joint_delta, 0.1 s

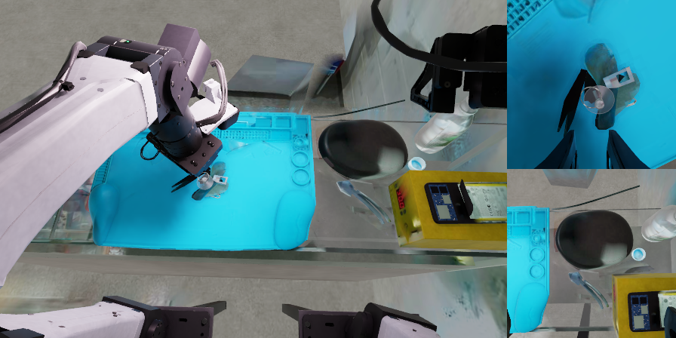R joints -13 77 98 -84 -7 -11, 275 -225 303, 46 1 -89, -1 -100 -2, 98. L joints -13 89 66 -61 1 23, 281 113 102, 10 -3 -99, -58 -81 -3, 22. Camera 64 5 550, 41 1 -91, 3 -100 0

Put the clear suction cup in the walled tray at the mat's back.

L491528483514495532499
